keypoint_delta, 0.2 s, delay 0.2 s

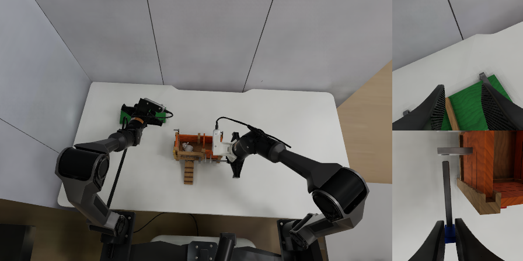R 130 853 269, -18 98 5, 5 -4 100, 9. L -192 835 489, 11 54 84, 92 27 -30, 35. Camera 968, 1 91 42, 100 -1 0

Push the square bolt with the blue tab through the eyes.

R500500500500500509499500490 L478533518485507500467530475
